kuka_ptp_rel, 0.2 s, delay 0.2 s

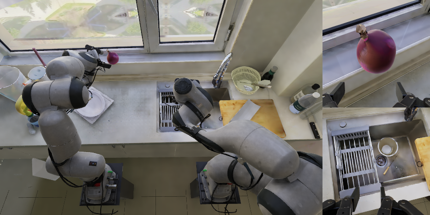R joints 23 -39 14 -158 -11 129 52, 336 -170 307, 32 -15 -94, -21 -97 8, 40. L joints -5 22 9 -111 -65 154 85, 730 366 223, 56 -32 -77, -48 -88 2, 89. Camera -168 -44 1180, 49 1 -87, -1 -100 -2

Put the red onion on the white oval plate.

R: GRIP(39.7)
L: PTP_REL {A1 0.04, A2 0.14, A3 -0.02, A4 0.07, A5 -0.42, A6 0.02, A7 0.20}
L: GRIP(89.2)
